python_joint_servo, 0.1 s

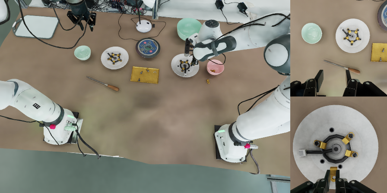R joints 15 16 11 -132 -7 149 -55, 477 -296 87, 2 0 -100, 100 -5 2, 15. L joints -28 -18 4 -125 2 106 -26, 422 352 384, 0 0 -100, 2 -100 0, 46. Camera -230 -12 1044, 40 3 -92, 9 -100 1
right.servo_j([0.256, 0.283, 0.186, -2.309, -0.128, 2.600, -0.963])
right.gripper.move(0.015)
left.servo_j([-0.488, -0.321, 0.063, -2.180, 0.032, 1.855, -0.447])
left.gripper.move(0.046)

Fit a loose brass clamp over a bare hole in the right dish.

right.servo_j([0.237, 0.317, 0.206, -2.259, -0.127, 2.566, -1.074])
right.gripper.move(0.000)
left.gripper.move(0.045)
